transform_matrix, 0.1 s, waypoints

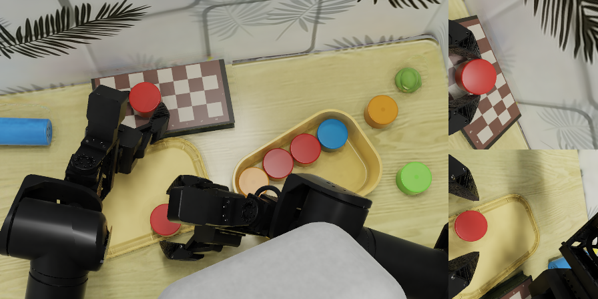R 260 105 74, 18 64 -75, 96 -27 0, 76. L 462 112 78, 66 -36 -66, -48 -88 1, 53. Camera 147 24 1119, 20 -3 -98, -16 -99 0
right matrix: 0.202 0.963 0.178 0.260 0.722 -0.269 0.637 0.105 0.661 0.000 -0.750 0.074; gripper: 0.076
left matrix: 0.584 -0.478 0.656 0.462 -0.313 -0.878 -0.361 0.112 0.749 0.005 -0.663 0.078; gripper: 0.053

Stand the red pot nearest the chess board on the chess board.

right matrix: 0.206 0.960 0.190 0.259 0.715 -0.280 0.641 0.105 0.668 0.004 -0.744 0.073; gripper: 0.075
left matrix: 0.579 -0.485 0.655 0.462 -0.321 -0.874 -0.364 0.113 0.749 0.000 -0.662 0.076; gripper: 0.040
